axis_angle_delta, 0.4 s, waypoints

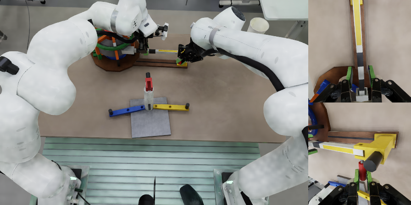R 513 -120 107, 1 50 -87, -3 -87 -50, 14. L 571 42 109, -1 -15 -99, -100 3 0, 38. Camera -150 0 1036, 44 0 -90, 2 -100 1

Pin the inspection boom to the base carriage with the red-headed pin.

right position: 1.4 0.0 0.0; rotation: 0.18 -0.90 0.39 0.2; gripper: 0.0
left position: 0.0 0.0 0.0; rotation: -0.95 -0.22 0.22 0.1; gripper: 3.8
